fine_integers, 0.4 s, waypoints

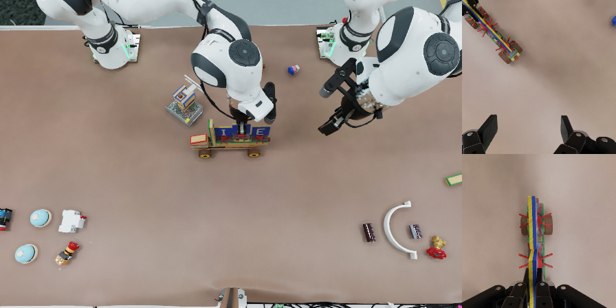R 451 52 203, 1 0 -100, 100 2 1, 9. L 491 305 319, -14 -20 -97, -73 68 -4, 78. Camera 861 37 1038, -35 -2 -94, -1 100 -2
45130,5154,20278,21968,22322,151,856,49148,30548,31929,11621,-26841,1969,7761

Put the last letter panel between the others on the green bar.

45226,5426,19820,21955,22371,163,0,49159,30549,31914,11654,-26824,1965,7717
